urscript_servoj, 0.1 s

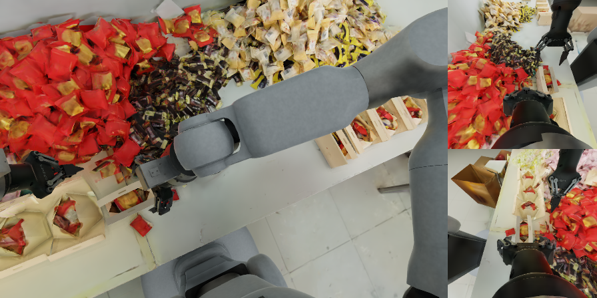R joints 23 65 -85 111 71 -39 -9, 318 94 123, -3 47 -88, 100 7 0, 95. L joints 130 31 -60 -100 -55 5 41, 416 201 132, 2 -52 -85, -100 -5 0, 0. Camera 265 38 801, 11 -25 -96, -37 -91 19
servoj([0.3975, 1.1383, -1.4776, 1.9375, 1.2329, -0.6864, -0.1614]) # right
rq_move(17) # right
servoj([2.2762, 0.5424, -1.0418, -1.7495, -0.9668, 0.0941, 0.7102]) # left
rq_move(255) # left

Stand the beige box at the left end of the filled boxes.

servoj([0.4385, 1.1921, -1.5238, 1.9208, 1.2992, -0.6467, -0.1245]) # right
rq_move(15) # right
